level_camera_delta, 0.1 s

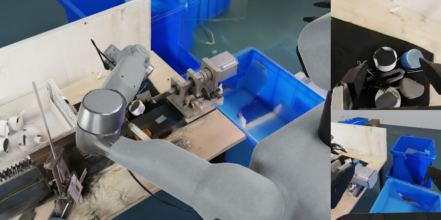R 449 685 1088, -81 27 52, 54 1 84, 100. L -166 963 1058, -24 81 54, 63 -30 72, 74. Camera 1077, 0 72 69, 100 0 0

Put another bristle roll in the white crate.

L498535501501501499501
